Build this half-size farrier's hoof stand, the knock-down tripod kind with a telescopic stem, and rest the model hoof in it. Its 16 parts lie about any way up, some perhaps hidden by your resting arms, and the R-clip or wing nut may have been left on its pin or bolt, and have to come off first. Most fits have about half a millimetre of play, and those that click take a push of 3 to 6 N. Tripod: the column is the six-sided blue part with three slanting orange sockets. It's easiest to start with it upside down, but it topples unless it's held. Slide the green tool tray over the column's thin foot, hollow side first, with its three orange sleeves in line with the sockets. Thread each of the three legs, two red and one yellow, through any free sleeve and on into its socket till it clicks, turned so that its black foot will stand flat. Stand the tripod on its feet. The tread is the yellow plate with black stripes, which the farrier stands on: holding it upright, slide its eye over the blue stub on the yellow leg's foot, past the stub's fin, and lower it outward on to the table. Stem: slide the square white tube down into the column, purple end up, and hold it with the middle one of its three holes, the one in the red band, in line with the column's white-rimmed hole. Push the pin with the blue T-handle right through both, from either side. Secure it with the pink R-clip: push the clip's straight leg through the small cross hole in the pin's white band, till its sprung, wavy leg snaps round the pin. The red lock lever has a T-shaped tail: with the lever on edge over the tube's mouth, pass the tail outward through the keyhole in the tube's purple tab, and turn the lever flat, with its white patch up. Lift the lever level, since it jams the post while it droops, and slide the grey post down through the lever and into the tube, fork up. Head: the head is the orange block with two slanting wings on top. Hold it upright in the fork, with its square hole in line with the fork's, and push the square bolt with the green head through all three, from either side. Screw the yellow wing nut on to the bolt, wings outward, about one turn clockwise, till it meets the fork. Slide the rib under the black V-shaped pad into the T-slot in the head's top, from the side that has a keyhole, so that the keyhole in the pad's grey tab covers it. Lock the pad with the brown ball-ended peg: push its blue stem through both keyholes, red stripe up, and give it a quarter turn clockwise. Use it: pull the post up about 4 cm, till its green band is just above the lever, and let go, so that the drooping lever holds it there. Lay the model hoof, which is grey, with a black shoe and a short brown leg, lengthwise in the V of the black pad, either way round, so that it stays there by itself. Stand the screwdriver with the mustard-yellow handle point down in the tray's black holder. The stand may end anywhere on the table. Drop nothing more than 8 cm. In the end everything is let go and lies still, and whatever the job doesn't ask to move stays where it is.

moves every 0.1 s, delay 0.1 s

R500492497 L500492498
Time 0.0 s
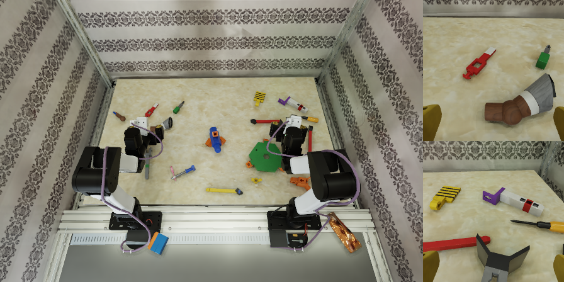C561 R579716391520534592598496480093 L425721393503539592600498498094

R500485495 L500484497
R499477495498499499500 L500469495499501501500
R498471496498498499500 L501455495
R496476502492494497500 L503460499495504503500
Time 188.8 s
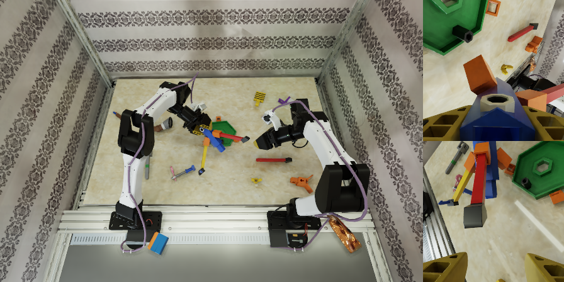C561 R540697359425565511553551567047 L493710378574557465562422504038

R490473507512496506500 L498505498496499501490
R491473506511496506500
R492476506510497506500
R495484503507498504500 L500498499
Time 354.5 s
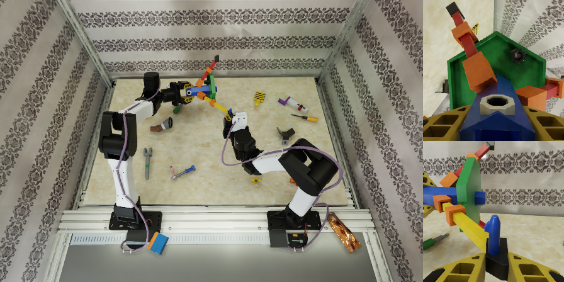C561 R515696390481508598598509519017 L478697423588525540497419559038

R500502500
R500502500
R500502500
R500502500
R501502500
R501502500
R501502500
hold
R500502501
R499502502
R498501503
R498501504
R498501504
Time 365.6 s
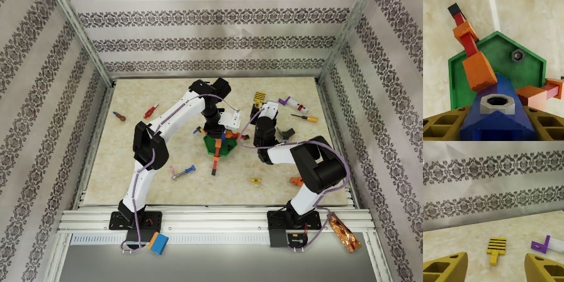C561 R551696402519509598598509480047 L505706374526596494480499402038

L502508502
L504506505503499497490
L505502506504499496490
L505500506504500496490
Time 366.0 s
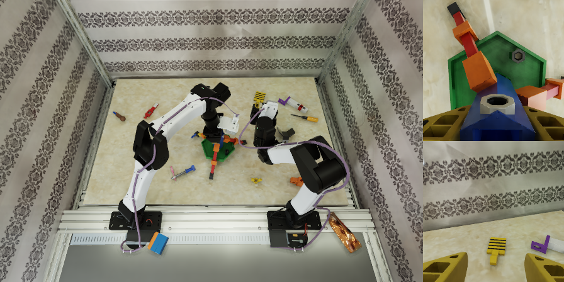C561 R551696402519509598598509480047 L503711373523597491480495402038

L505499505504499496490
L503498504503499497490
L502498502503499497490
L501500501
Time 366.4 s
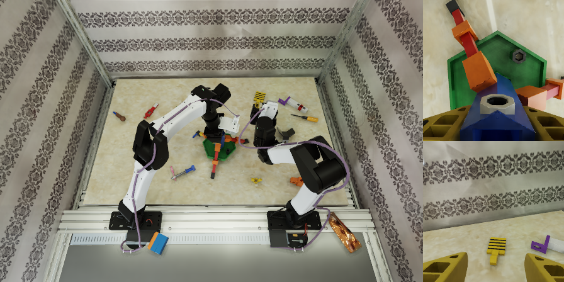C561 R551696402519509598598509480047 L504713374525597492479497402038

L501500501
L501500502
L501500502
L501500502
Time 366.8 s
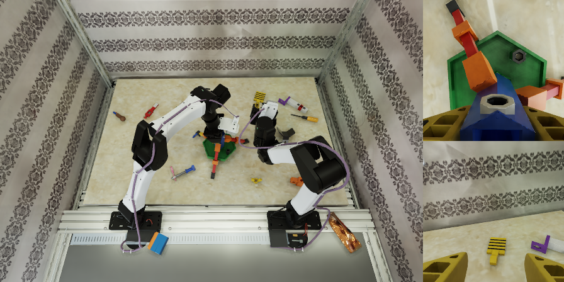C561 R551696402519509598598509480047 L504713374525596493479498402038

L501500502
L501500502
L501500502
L501500502
L501500502
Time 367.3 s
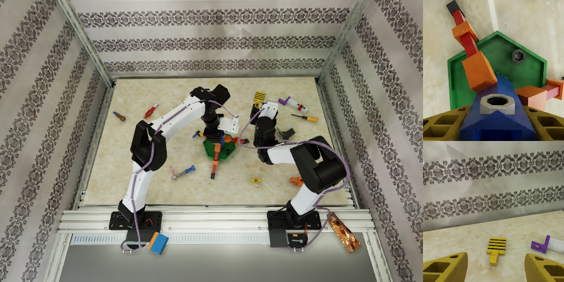C561 R551696402519509598598509480047 L504713374526596494479499402038

L501500502
L501500502
L501500502
L501500502
L501500502
L501500502
L502500502500500500531
L501500502500500500531
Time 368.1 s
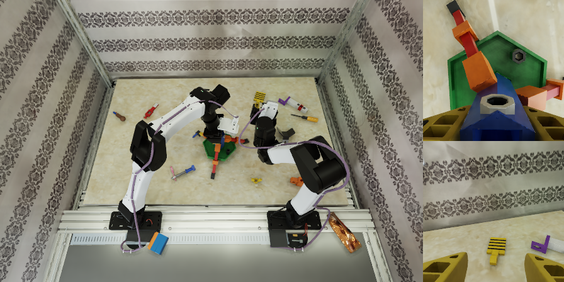C561 R551696402519509598598509480047 L504713374526596494480499402039

L501500502500500500527
L498500498
L498501496
L497501496498500502500
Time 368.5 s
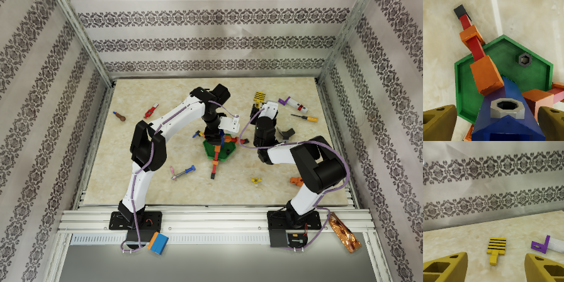C561 R551696402519509598598509480047 L505713375528596496480502402068

L498500498
L494498499
L489496500
R500505503498501500500 L478492500498500502500
R499511507496501500500 L469487501498500502500
R498528518490503501500 L468484502
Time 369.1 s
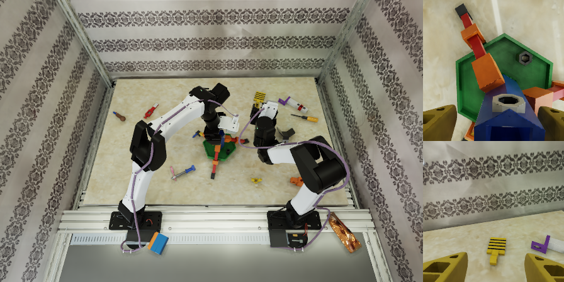C561 R551696403519509598598509480047 L504712376528596496481501402068

R497545527484504501500 L472482499
R496562535477506501500 L482483493499504500500
R497572537472507502500 L489487491499505500500
R497573534472507502500 L492490491499504500500
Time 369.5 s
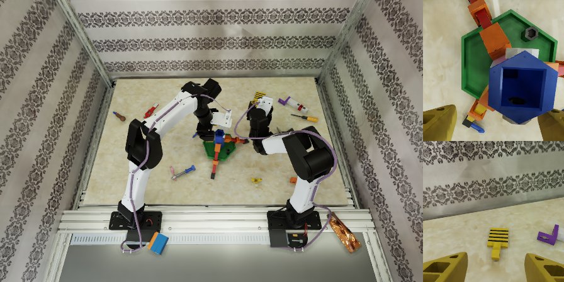C561 R549706413523522595597508475047 L497710378527596496483500401068

R499572528472507502500 L494490493499503499500
R501561516476505501500 L494490493500503499500
R501549508481503501500 L494490493500503499500
R502533499487502500500 L495491494
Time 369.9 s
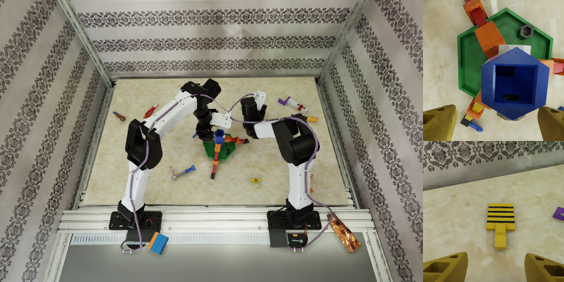C561 R548722425528543586595504468047 L497709377526596495481500402068

R501522496492501500500 L496495495
R501516495494501500500 L497501496
R501513496496501500500 L498505497
R501511497497501500500 L499505499
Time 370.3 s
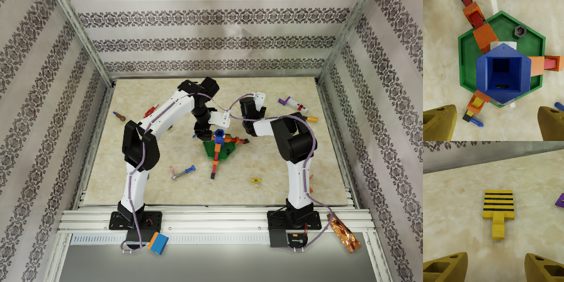C561 R548727425528548583594502467047 L496706376528596495479501402068

R501510498 L500503500
R500509498 L500502501
R500507499 L500502501
R500503499 L500502501
